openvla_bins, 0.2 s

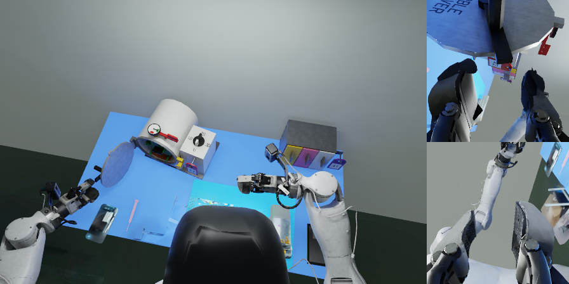R 84 125 925, -98 -8 16, 11 42 90, 35. L -435 160 1049, 59 -54 61, 8 -71 -70, 40. Camera 1167, 1 -48 -87

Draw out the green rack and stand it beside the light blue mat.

128 128 128 128 128 128 72 169 133 139 155 112 97 84
